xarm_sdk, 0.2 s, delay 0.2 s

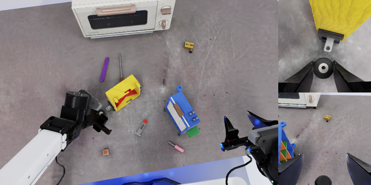R 250 -280 190, 87 8 -48, 9 -100 0, 64. L 359 125 25, 35 -35 -87, -72 -70 -1, 29. Camera 153 10 764, 34 -4 -94, -14 -99 0
right.set_servo_cartesian([250.0, -280.5, 190.4, -179.7, -61.2, 5.0])
right.set_gripper_position(620)
left.set_servo_cartesian([359.2, 125.0, 25.3, -179.6, -29.5, -45.9])
left.set_gripper_position(280)

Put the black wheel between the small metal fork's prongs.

right.set_servo_cartesian([250.0, -280.5, 190.6, -179.8, -61.3, 5.0])
right.set_gripper_position(616)
left.set_servo_cartesian([361.5, 122.3, 25.6, -179.8, -29.9, -46.0])
left.set_gripper_position(162)
